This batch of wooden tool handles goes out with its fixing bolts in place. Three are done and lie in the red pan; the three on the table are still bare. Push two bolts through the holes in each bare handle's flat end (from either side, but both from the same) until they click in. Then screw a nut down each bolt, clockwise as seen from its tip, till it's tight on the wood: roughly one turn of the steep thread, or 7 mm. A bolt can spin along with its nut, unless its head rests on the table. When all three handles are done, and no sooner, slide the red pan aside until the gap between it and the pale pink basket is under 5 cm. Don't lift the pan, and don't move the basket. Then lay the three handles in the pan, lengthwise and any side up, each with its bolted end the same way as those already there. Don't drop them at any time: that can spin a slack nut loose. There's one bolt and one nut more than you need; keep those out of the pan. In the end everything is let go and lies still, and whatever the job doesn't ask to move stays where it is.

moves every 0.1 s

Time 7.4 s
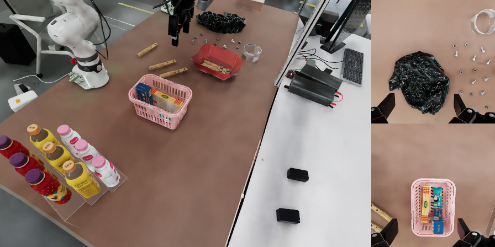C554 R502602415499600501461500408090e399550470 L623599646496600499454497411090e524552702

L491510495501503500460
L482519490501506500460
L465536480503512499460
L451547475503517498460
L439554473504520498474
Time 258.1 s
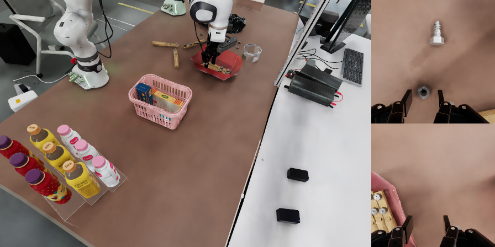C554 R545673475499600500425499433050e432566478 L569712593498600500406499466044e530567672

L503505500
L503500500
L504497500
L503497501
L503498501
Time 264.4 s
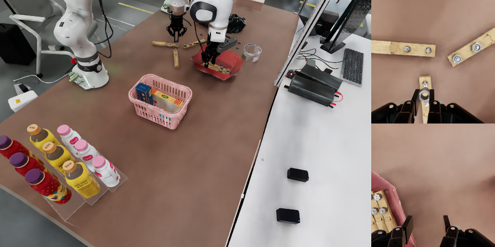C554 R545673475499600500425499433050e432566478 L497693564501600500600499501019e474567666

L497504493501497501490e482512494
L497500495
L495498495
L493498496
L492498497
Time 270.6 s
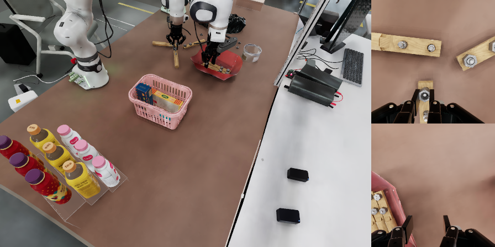C554 R545673475499600500425499433050e432566478 L496707562500600499600500505019e460580660

L497509512503501498490
L497509512504523499490
L497509512504545500490e503499499
L498510512504562500490e511495497
L498510512504569500490
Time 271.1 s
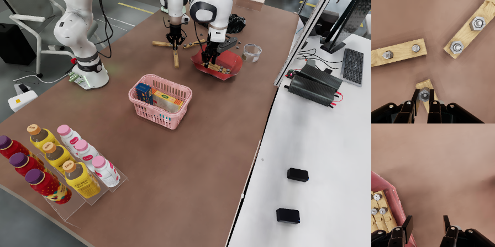C554 R545673475499600500425499433050e432566478 L496707562502600499593498463019e458581661

L499509512505572500490
L499509512505574501490
L499509512505574502490
L499509511505574502490
L499509511504574502490
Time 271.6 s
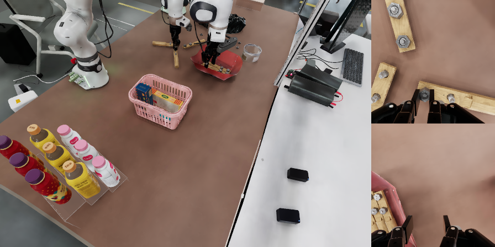C554 R545673475499600500425499433050e432566478 L496707562502600499524499403019e465577660

L499509511504575501490e534486496
L499509511504575501490e534487497
L499509511503575501490
L499509511503574501490
L498509511503574501490
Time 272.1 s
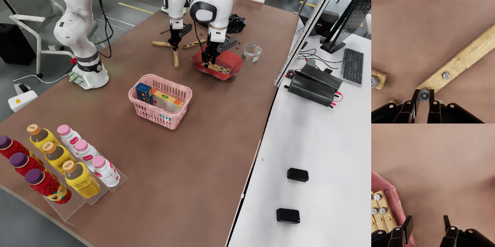C554 R545673475499600500425499433050e432566478 L496707562501600500434501425019e475574658

L498509512503574500490
L498508512503575500490
L498509512503575501490
L497509512503575501490e530493500
L497508512503575501490
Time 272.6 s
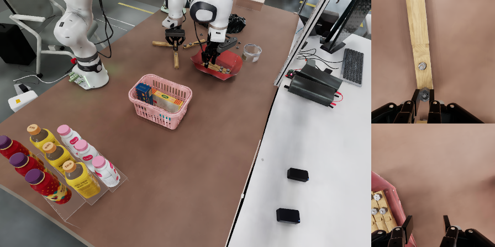C554 R545673475499600500425499433050e432566478 L496708562502600500401502512019e483572658

L497508512503574501490
L497508512503575501490
L497508512503575501490
L496508512502575501490
L496508513502575501490
